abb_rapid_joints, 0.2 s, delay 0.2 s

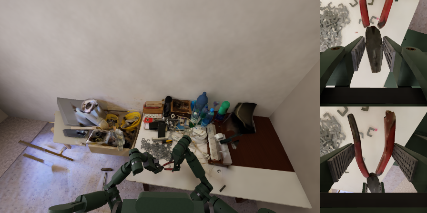R joints 147 -124 64 71 17 -128 -50, 387 -79 114, -4 17 -99, -98 -22 0, 64. L joints -113 -112 145 -111 -15 116 4, 365 16 121, 11 -41 -90, -96 -28 1, 31. Camera -40 20 1185, 69 0 -72, 2 -100 2
T_ROB_R: MoveAbsJ [146.5,-124.3,64.5,70.9,16.9,-127.8,-49.8], vmax, fine, tool0;
T_ROB_R: g_MoveTo 63.6;
T_ROB_L: MoveAbsJ [-113.3,-112.0,145.1,-110.6,-15.5,115.9,4.4], vmax, fine, tool0;
T_ROB_L: g_MoveTo 30.9;

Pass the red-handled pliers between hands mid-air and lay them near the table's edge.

T_ROB_R: MoveAbsJ [146.5,-124.3,64.5,70.9,16.9,-127.8,-49.5], vmax, fine, tool0;
T_ROB_R: g_MoveTo 85.2;
T_ROB_L: g_MoveTo 9.9;
